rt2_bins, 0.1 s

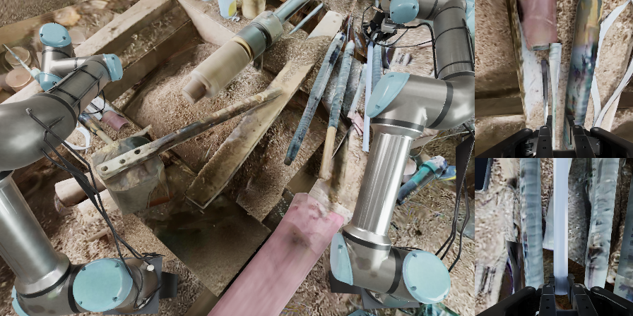R 875 -496 100, 4 0 -100, 24 97 1, 19. L 686 672 93, 10 34 -94, -76 63 15, 23. Camera -17 48 968, 42 1 -91, -2 -100 -2

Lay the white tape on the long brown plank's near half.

0 128 128 132 128 128 128 255 128 128 128 128 128 128 188
